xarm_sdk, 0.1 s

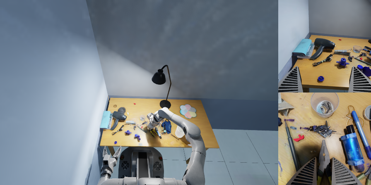R 569 -67 20, 17 12 -98, 58 -81 0, 34. L 308 269 159, 92 -1 -39, 2 -100 8, 119. Camera -68 74 1279, 67 -1 -74, 2 -100 3
right.set_servo_cartesian([569.2, -67.2, 19.6, 180.0, -12.0, 35.5])
right.set_gripper_position(238)
left.set_servo_cartesian([307.6, 269.2, 159.4, 168.2, -66.2, 12.1])
left.set_gripper_position(843)

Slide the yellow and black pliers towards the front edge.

right.set_servo_cartesian([568.8, -67.3, 17.0, 180.0, -11.9, 35.5])
right.set_gripper_position(248)
